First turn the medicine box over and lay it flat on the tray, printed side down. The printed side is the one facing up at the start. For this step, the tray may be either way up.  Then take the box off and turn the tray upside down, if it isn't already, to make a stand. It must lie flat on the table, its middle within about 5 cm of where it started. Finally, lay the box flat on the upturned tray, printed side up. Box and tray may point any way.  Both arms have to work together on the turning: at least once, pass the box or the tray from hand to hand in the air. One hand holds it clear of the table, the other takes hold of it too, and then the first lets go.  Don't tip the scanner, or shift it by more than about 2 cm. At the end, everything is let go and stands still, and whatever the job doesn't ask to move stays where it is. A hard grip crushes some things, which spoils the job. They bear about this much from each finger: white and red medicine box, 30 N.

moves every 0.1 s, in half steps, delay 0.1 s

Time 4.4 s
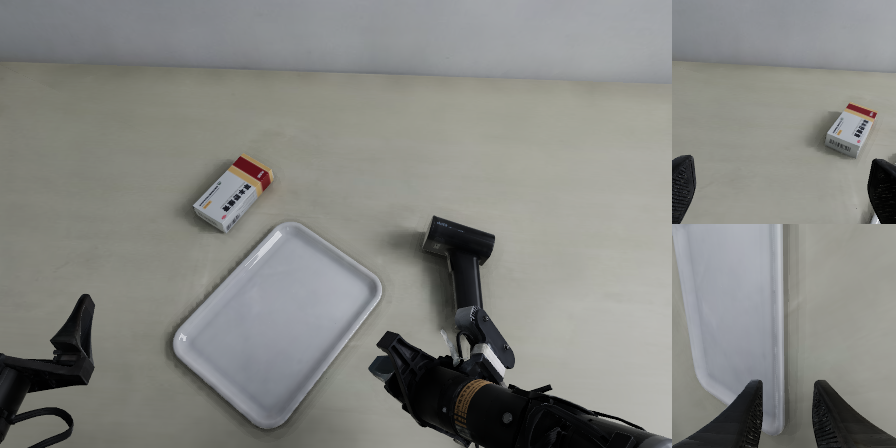C560 R512656288448575541557567452029 L420627301504525597600497496098

R494498501
R496498502
R496498502
R496498502
R496498502
R496498502
R496498502
R496498502
R496498502
R479518514
R465538526
R453548535
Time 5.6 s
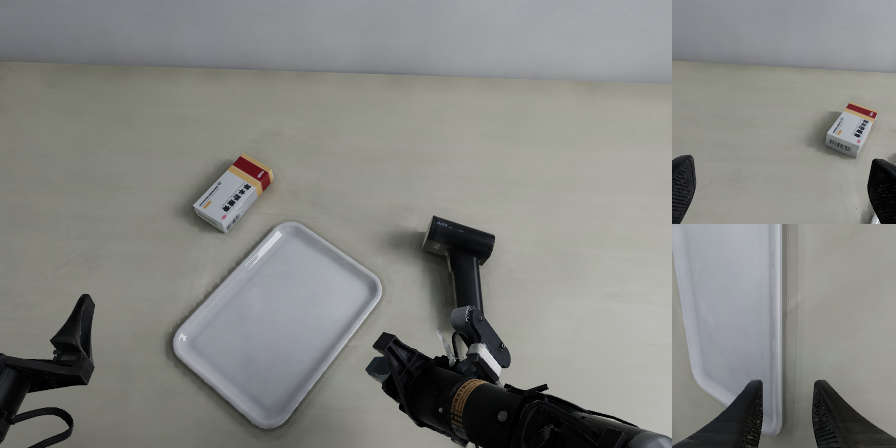C560 R511658288448575540558566452029 L420627301504525597600497496098

R455544535
R461536530
R468528524504496502500
R474522519
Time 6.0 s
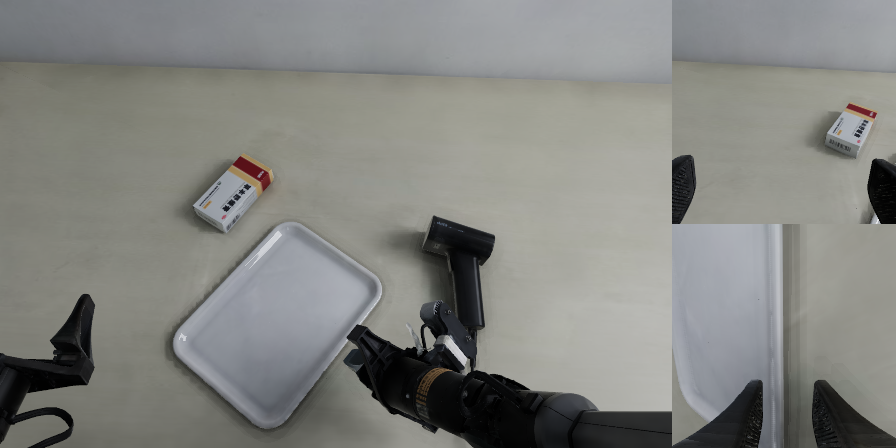C560 R505666293448575540558566452029 L420627301504525597600497496098

R478518516
R481514514
R485512512
R487510511
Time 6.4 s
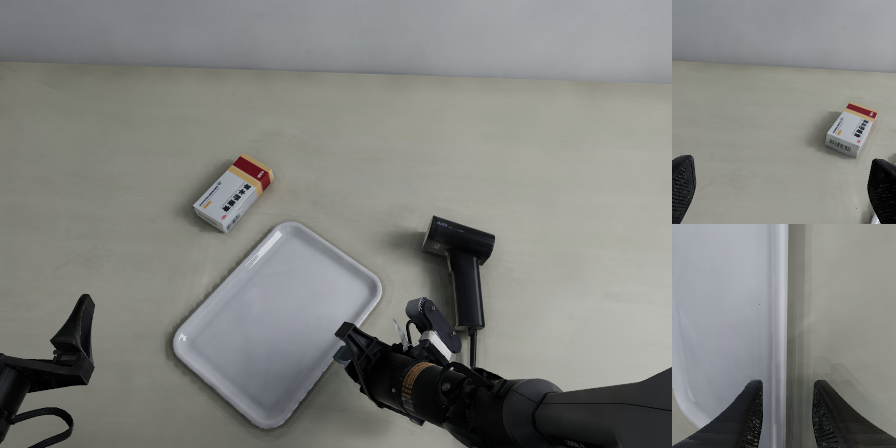C560 R502670295447575540558566453029 L420627301504525597600497496098

R487510511
R487510511
R489510509
R491506507
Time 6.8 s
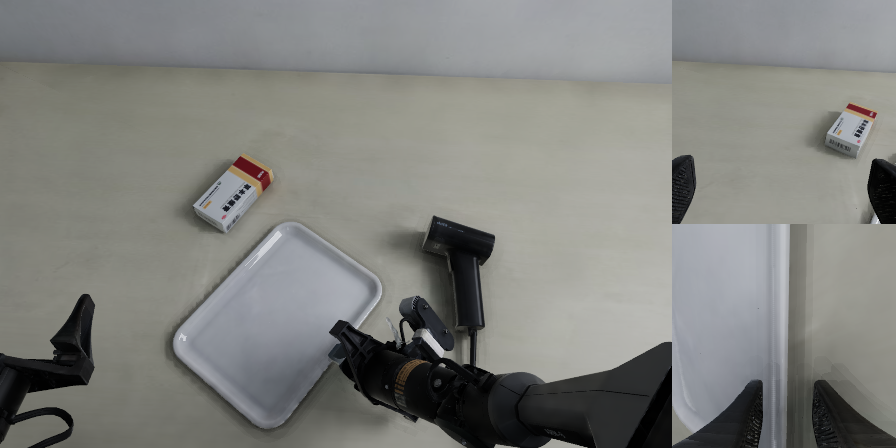C560 R500672296447575540558566453029 L420627301504525597600497496098

R494502505
R494498505
R496498504
R496498502
R496498502
R496498502
R496498502
R498498502
R498498504
R498498502
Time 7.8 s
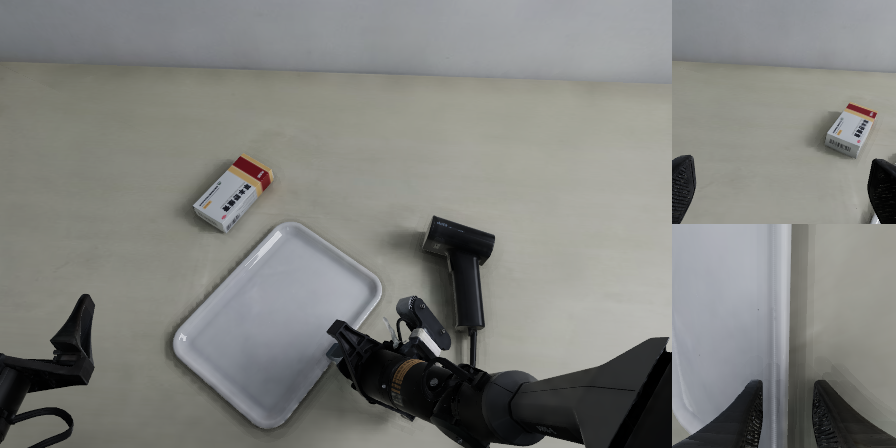C560 R500672297447575540558566453029 L420627301504525597600497496098

R498500502
R498500502
R491508509
R485516512
R483516514
R489516509
